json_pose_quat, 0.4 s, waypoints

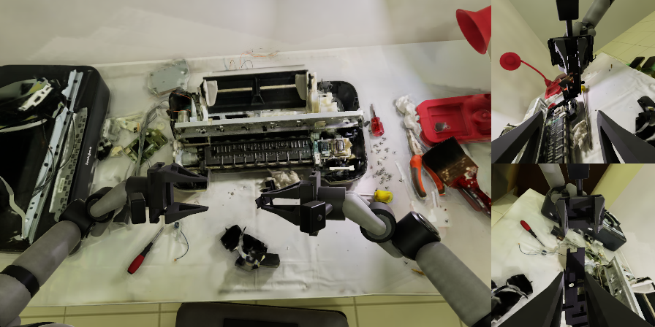R 354 -9 181, 3 98 -19, 86 7 50, 20. L 362 113 175, 1 -100 2, -82 -2 -57, 53. Camera 153 -30 888, 36 9 -93, 8 -99 -6
{"right": {"position": [0.354, -0.009, 0.181], "rotation": [0.307, -0.393, -0.664, -0.558], "gripper": 0.020}, "left": {"position": [0.362, 0.113, 0.175], "rotation": [0.325, 0.328, -0.620, 0.634], "gripper": 0.053}}

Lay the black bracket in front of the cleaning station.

{"right": {"position": [0.401, -0.057, 0.150], "rotation": [0.205, -0.523, -0.732, -0.386], "gripper": 0.007}, "left": {"position": [0.349, 0.153, 0.186], "rotation": [0.324, 0.333, -0.623, 0.629], "gripper": 0.054}}
